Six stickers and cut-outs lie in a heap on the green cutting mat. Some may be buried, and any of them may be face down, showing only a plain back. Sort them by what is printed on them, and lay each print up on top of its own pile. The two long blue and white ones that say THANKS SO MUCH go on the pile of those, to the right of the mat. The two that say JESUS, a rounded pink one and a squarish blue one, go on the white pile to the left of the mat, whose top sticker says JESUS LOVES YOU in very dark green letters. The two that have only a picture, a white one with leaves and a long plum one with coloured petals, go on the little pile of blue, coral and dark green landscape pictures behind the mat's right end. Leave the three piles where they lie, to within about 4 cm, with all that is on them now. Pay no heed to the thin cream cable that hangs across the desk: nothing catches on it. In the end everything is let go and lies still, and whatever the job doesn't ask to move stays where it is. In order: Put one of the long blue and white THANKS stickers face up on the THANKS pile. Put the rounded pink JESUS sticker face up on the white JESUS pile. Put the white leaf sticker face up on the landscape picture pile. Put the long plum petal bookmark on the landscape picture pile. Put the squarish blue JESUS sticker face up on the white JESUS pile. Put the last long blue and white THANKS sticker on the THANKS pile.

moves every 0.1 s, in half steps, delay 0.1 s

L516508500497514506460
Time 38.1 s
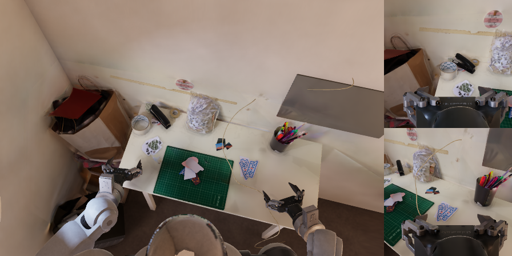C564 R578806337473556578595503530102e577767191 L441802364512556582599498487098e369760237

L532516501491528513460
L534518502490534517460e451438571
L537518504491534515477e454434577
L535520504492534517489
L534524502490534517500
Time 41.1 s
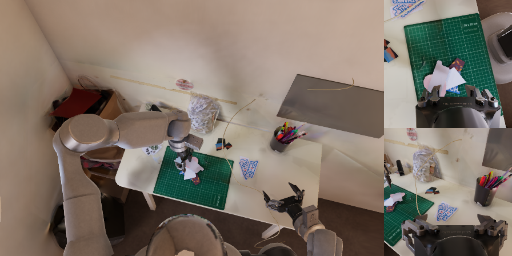C564 R578806337473556578595503530102e577767191 L498831363509598485451491413051e427704339

L517512510497516508500
L517514506495520511500e541538510
L524514503495520509500e541548510
L516508502496508502500
L513504505496508504500
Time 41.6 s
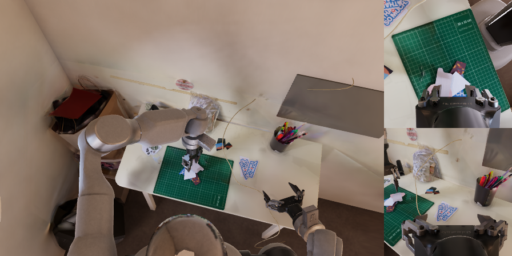C564 R578806337473556578595503530102e577767191 L502833364499598480441484421051e439710341

L512506503497512506500
L514508503496512504500e520536502
L508508503496510504500e512540503
L514508501496510504500
L516506502498510504500
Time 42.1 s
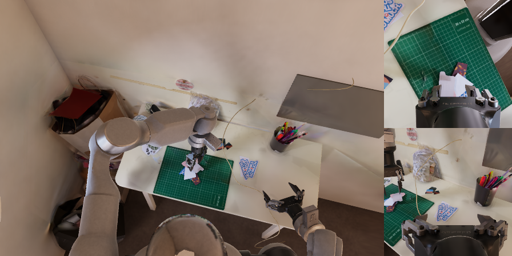C564 R578806337473556578595503530102e577767191 L505835364492597478433479429051e444715342

L508504501
hold
hold
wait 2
L498506502
L498512504500502500500
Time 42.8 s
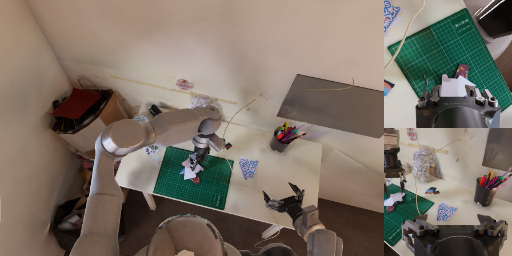C564 R578806337473556578595503530102e577767191 L505836364492597478432478429051e446718342

L498510502
L500510500498502498500
L500512504498504498500
L498510502
L500510502
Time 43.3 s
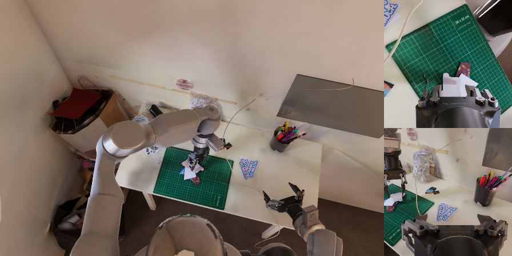C564 R578806337473556578595503530102e577767191 L505838365492597477431478431051e446721342

L498510504500502500500
L498510502
L502510498
L502512500
L502510498
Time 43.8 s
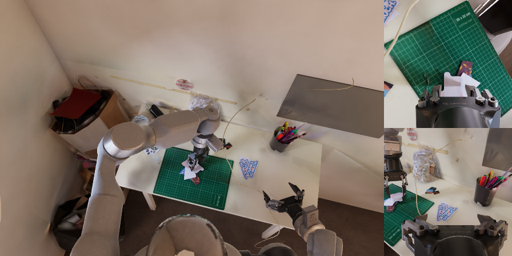C564 R578806337473556578595503530102e577767191 L505841366491597477430478432051e446723341

L502506498
L502504500
L500506500
L500508498
L502508498e494514499
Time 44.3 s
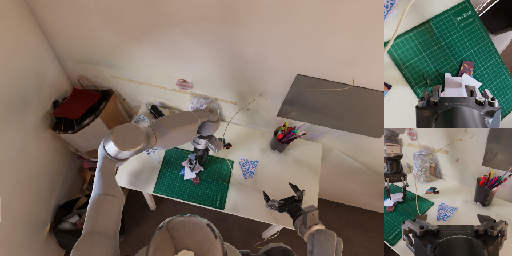C564 R578806337473556578595503530102e577767191 L505842365491597477430478432051e446725341

L502508500e494516499
L502506498
L500506500
L500508500
L500500500
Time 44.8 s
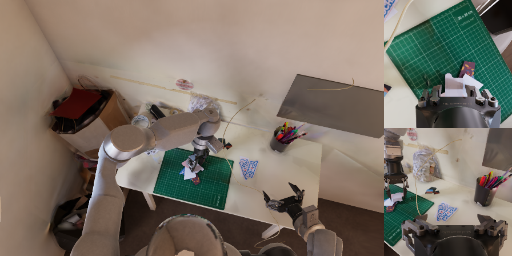C564 R578806337473556578595503530102e577767191 L505843366492597477430478432051e446727341

hold
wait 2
L500502500500500500492
L500502500500500500492
L500502500500500500486
L500502500500500500490
